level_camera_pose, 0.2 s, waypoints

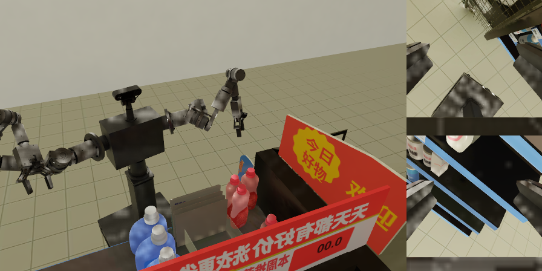R -676 908 920, 44 62 -65, -54 -40 -74, 74. L 214 968 1437, 20 96 -21, -29 -15 -95, 74. Base. Camera 973, 0 56 83, 100 0 0
R331727480544562435446460426074 L554742609520596479471485405074 B500500500

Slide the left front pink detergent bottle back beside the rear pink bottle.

R331727480544562435446461426074 B510500492
